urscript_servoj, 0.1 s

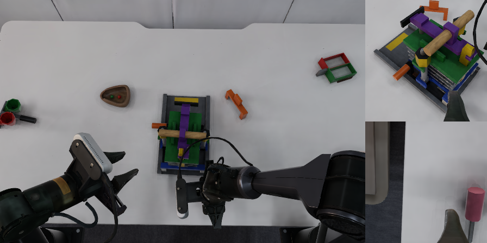R joints 65 104 -41 -8 32 -22, 113 -75 45, -1 -1 -100, 100 7 -1, 41. L joints -50 41 -23 -3 22 3, 153 118 255, 50 -64 -59, -78 -63 2, 40. Camera -1 1 858, 38 0 -92, -1 -100 0
servoj([1.1367, 1.8228, -0.7243, -0.1414, 0.5628, -0.3851]) # right
rq_move(149) # right
servoj([-0.8800, 0.7130, -0.3936, -0.0574, 0.3783, 0.0582]) # left
rq_move(152) # left

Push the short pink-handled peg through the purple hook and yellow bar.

servoj([1.1325, 1.8681, -0.7096, -0.1691, 0.4935, -0.3676]) # right
rq_move(151) # left
